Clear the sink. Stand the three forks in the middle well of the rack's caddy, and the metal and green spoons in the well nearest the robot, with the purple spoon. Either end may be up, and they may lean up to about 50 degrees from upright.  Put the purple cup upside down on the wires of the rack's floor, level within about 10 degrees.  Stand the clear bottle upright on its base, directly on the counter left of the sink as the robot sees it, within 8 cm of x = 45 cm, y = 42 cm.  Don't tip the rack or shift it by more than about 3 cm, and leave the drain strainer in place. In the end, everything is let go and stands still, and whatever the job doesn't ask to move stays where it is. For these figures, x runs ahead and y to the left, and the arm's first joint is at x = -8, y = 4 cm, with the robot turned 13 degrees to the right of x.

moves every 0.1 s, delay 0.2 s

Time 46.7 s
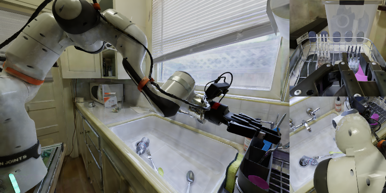C511 R587539317565521427425501434023e447460359

R498498500
R498498499
R498499499
R498500499
R498501500
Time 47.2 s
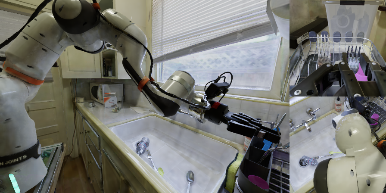C511 R587539317565521427425500434023e447460359

R498501500
R498501500
R498501500500500500524
R497501500500500500524
R497500500500500500524
R498500501500500500516
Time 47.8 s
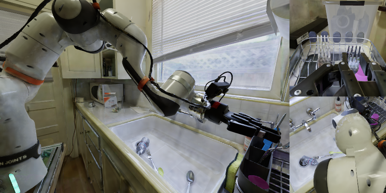C511 R587539317565521427425500434031e447460359

R489502512507501499508
R481504524513501498500
R469520540524502497500
R460535552533504495500
R457552555538507495500
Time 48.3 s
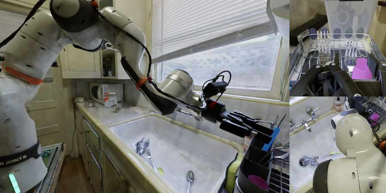C511 R584541322564528428424506435047e445458359

R457563553540509495500
R461571549540512496500
R464575544540514497500
R468578541540516499500
R472580539540518500500
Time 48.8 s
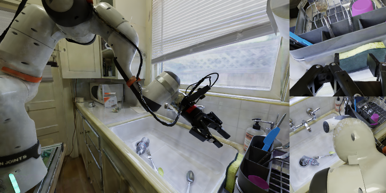C511 R569562344559558444420536453047e441454358

R476584538540521501500
R479587538540524503500
R481590538540527506500
R483592537541529509500
R488586530537529510500
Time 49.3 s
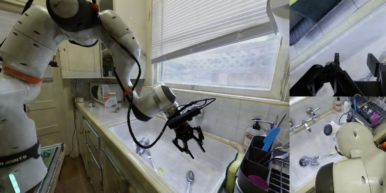C511 R556589361546583469412546495047e446459355

R494580524533527510500
R502567514525521509500
R507557508520517508500
R509541502512511505500
R510529500507506502500
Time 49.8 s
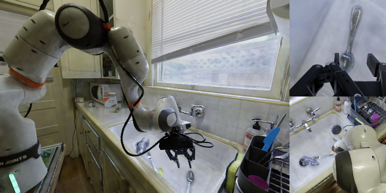C511 R550612371527596494412528538047e456469347

R508521500503503501500
R506517500
R505516500
R504516498
R503516497
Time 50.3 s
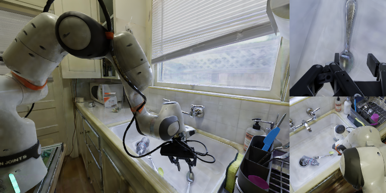C511 R551616372526597499413524544047e459474343

R503512497
R502507497
R502502497
R501498497
R500496498
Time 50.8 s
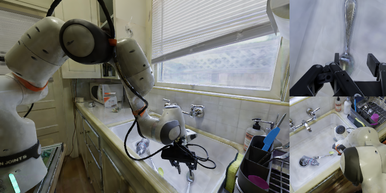C511 R552620372525597499414523545047e461477343

R498497498
R497497499
R497497499
R497497499
R497497499
R497497499
R497497499
R503522500499500500483
R508546500499501500483
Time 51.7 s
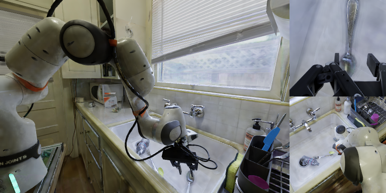C511 R553620371525597499414523545047e462479343

R511556501499501500487
R516560504
R519549506
R519537506503501498500
R517524505503501497500
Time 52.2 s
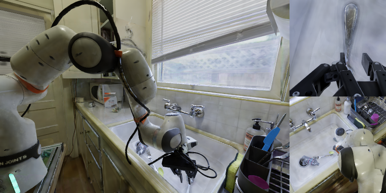C511 R553633369523597496413522544030e464486345

R515516505502501497500
R512512505502501497500
R510510505502501498500
R509510505
R508510505
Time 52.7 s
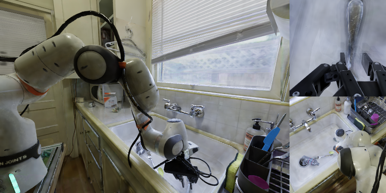C511 R555636370524597496413523544030e466492346

R507510505
R506510505
R504507504
R503504503
R502501502
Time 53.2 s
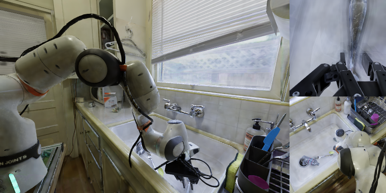C511 R557639370525597497414523544030e467494346

R500500500
hold
hold
hold
hold
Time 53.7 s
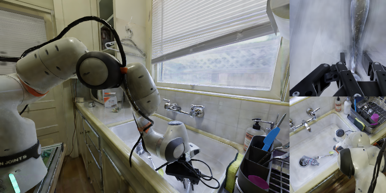C511 R558639371525597498414524545030e467495346

R498500500500500500470
R498500500500500500470
R498499499500500500473
R498499499499500500482
R498482498499500500491
R497467497499500500491
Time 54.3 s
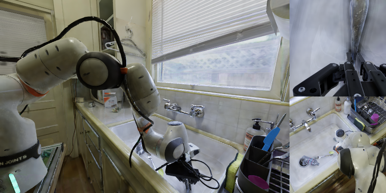C511 R557639371525597498414524545009e467494346

R498439493493496496491
R496415488486491492491
R493398483477485489491
R489390480471483488491
R485389477467483488491
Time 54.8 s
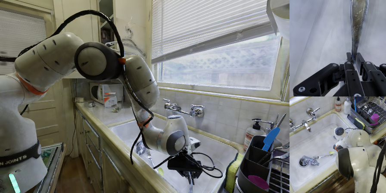C511 R561625369533594491413534535009e462485351

R483391474464483488492
R483395468461484489492
R485397465458485490492
R487400462456487491492
R490402462455488492492
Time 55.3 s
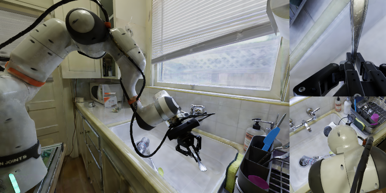C511 R562588363554576464417555492009e447463365

R492406461453489494492
R494409460452490495492
R496413458450492498492
R497416458450494499492
R500420456449498500492
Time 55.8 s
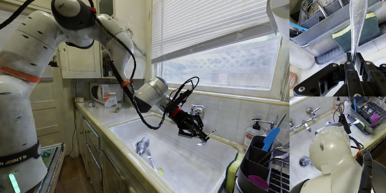C511 R563557350567541438426545450009e435453370

R502423454449500501492
R506430447455502501492
R512436441460503501492
R517453437473503501492
R521468436483502500492
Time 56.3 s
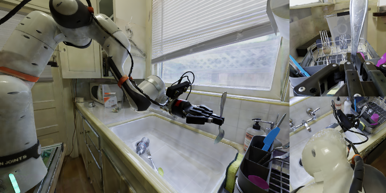C511 R565532332567501426426510433009e433453371

R523482448490501500492
R524491460494500500492
R520495478496499500492
R516495492497498499492
R512494499498498499492
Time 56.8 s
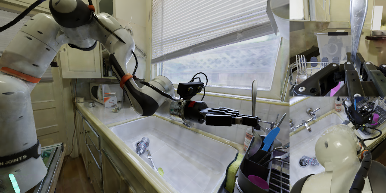C511 R570527312565492424424501435009e437455369

R510493502
R508493501
R507493500
R506494499
R504496498
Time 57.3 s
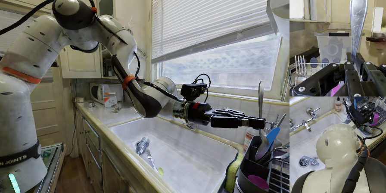C511 R572527313565490425425500434009e438456369

R502498498
hold
hold
R499501501
hold
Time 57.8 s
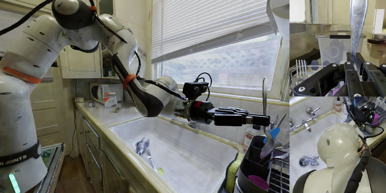C511 R573525312566489425425500434009e439456369

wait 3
R501509501
R503519502499499498492
R504529502
R505536501
R506541500
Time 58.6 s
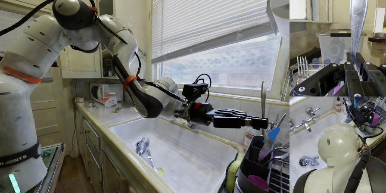C511 R573529313566491426426501433009e440458369

R508542500
R508540500499501499492
R508536499501502500492
R506529498504502503492
R505524496507502505492
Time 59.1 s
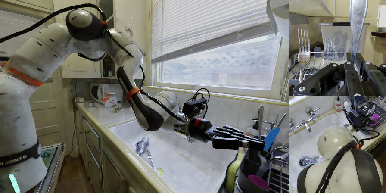C511 R575545313568492427427500432009e446465371

R503515496506502504492
R501507496504503503492
R499503497502503502492
R498502499501503502492
R498502499501503502492
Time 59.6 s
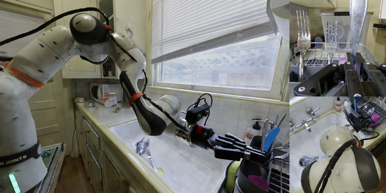C511 R577550313568497427427502432009e448468371

R498501499500503502492
hold
hold
hold
hold
